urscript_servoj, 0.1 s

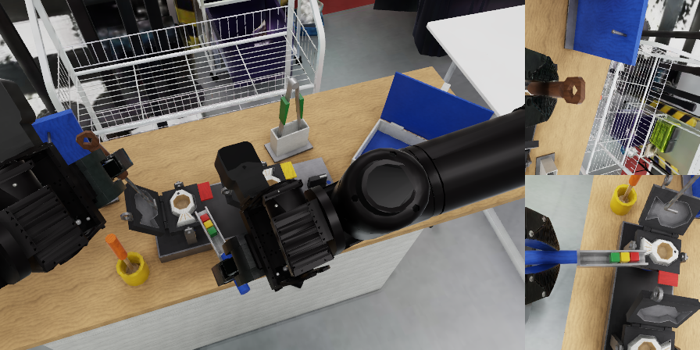R joints -96 -31 99 -120 -162 5 -69, 389 48 236, 28 22 -93, 17 -97 -18, 15. L joints 40 124 41 -126 154 -3 45, 550 179 357, 72 -14 -68, 9 -95 29, 16. Camera 155 77 835, 53 -17 -83, -30 -95 0
servoj([-1.6787, -0.5383, 1.7285, -2.0953, -2.8300, 0.0814, -1.2060]) # right
rq_move(215) # right
servoj([0.7038, 2.1661, 0.7234, -2.1939, 2.6952, -0.0537, 0.7880]) # left
rq_move(211) # left

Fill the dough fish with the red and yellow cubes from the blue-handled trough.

servoj([-1.6672, -0.4800, 1.7358, -2.0059, -2.8255, 0.0905, -1.1918]) # right
rq_move(255) # right
servoj([0.7344, 2.1246, 0.7461, -2.2489, 2.7028, -0.0762, 0.7842]) # left
rq_move(255) # left
